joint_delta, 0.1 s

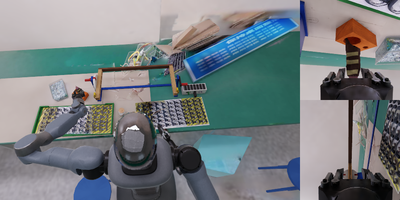R joints -129 68 29 131 93 -9 -28, 252 -115 178, 88 47 -3, -3 0 -100, 43. L joints 3 -17 56 -97 86 9 41, 617 496 125, 85 31 -43, -34 94 1, 39. Camera -116 -39 1245, 47 -3 -88, -6 -100 0

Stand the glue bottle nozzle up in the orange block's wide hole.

R500500500500500500500501 L501499500502502505500461
